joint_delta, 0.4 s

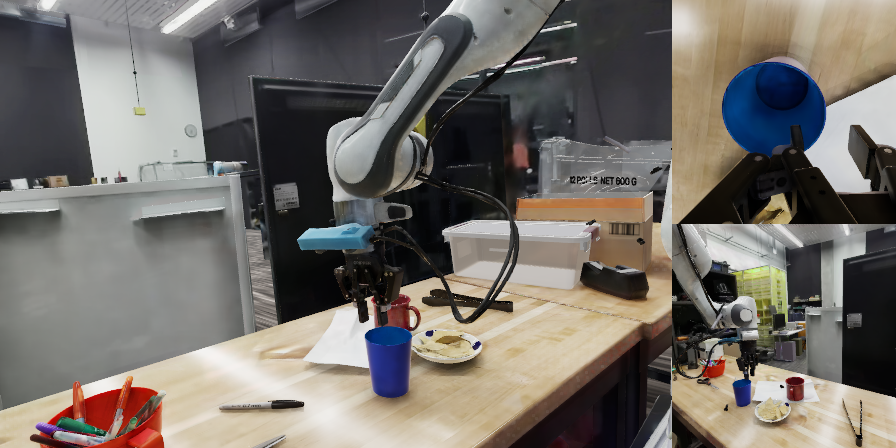R joints 0 -2 9 -140 -3 134 92, 453 69 116, -8 -3 -100, 99 14 -8, 39. Camera -33 546 373, 76 -64 -13, -65 -76 -7

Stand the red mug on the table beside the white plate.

R474537453586518444557501
